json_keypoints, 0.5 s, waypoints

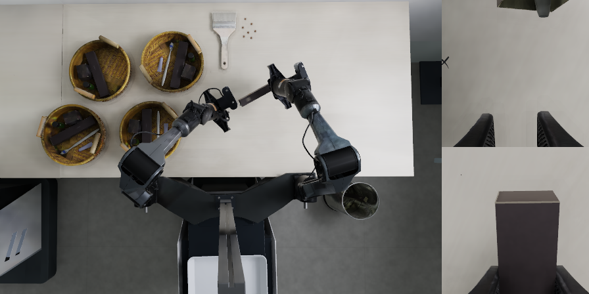R 374 -188 96, 30 15 -94, -85 -41 -34, 27. L 294 -6 65, 19 -38 -90, -90 -44 0, 24. Camera 110 2 1146, 4 1 -100, -3 -100 -1
{"right": {"points": [337.6, -206.1, 208.7, 393.6, -178.3, 103.6, 353.6, -197.7, 87.7]}, "left": {"points": [272.0, 40.4, 173.1, 274.7, -15.4, 64.6, 314.1, 4.0, 64.5]}}

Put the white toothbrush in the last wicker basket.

{"right": {"points": [337.1, -206.5, 208.6, 392.2, -178.8, 103.4, 355.1, -196.6, 88.3]}, "left": {"points": [275.6, 28.7, 169.6, 280.2, -29.4, 62.4, 319.7, -10.2, 62.7]}}
